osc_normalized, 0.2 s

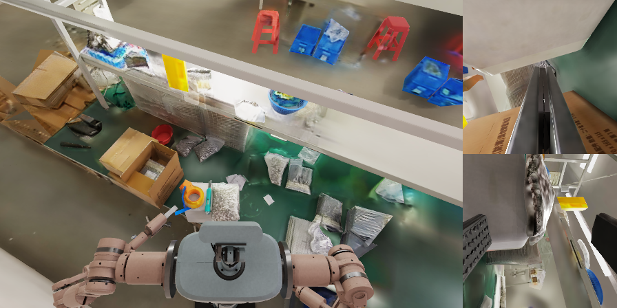R 247 -69 190, 78 59 20, -18 -9 98, 81. L 376 296 105, 78 -60 -18, 1 30 -95, 0. Camera -127 14 1442, 55 -2 -84, 1 -100 3

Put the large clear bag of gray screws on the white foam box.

done
